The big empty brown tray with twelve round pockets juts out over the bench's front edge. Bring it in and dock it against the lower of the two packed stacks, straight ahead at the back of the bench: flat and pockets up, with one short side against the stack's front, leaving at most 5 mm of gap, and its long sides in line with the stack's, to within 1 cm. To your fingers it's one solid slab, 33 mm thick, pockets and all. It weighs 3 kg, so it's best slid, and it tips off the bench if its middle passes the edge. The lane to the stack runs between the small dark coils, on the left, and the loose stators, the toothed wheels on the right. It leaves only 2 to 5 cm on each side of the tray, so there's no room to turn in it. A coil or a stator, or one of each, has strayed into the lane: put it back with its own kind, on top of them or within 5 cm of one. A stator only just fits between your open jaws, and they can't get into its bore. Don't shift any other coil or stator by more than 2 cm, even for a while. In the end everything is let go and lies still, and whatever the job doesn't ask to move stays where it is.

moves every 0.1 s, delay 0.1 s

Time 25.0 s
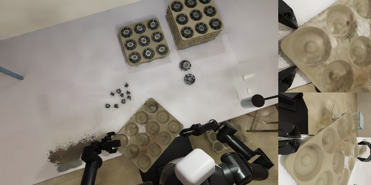C579 R574868242421557476471501596001e673795196 L456871230538592506514501401093e434761155

R506498519501502499505 L523500494499500496500
R506499519502502499505 L523501494500500496500
R507499519502502499505 L524501494500499496500
R506498518501502499505 L524500493499499496500
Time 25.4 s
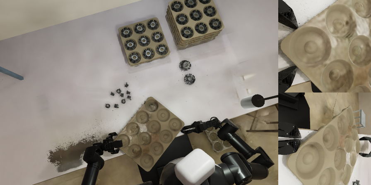C579 R578868249422559478473501596001e674795199 L460871229539592509518502402093e434759155

R506498518501502499505 L524500493499499496500
R500500500500500500505 L500500500500500500500
R500500500500500500505 L500500500500500500500
R499500499500500500505
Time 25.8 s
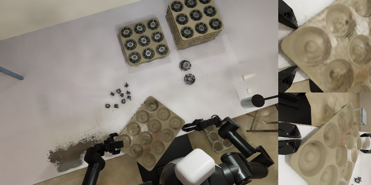C579 R579868251422559478474502597001e674795200 L461871229540591509519501402093e434758155

R501500501500500500505
R501500501500500500505
R500499501500500500505
R500499501500500500505
R500499501500500500505
R500498505501501500505 L502500499
R500498510502501500505 L504499498499499499500
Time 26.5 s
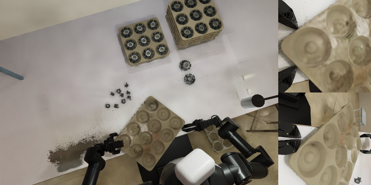C579 R579868251422559478474502597001e674795200 L461871229539591509520501402093e434758155

R500498512502502500505 L507499498
R500497515502503500505 L508499498500499498500
R500498512502502500505 L508499498
R500497512502501500506 L510499497
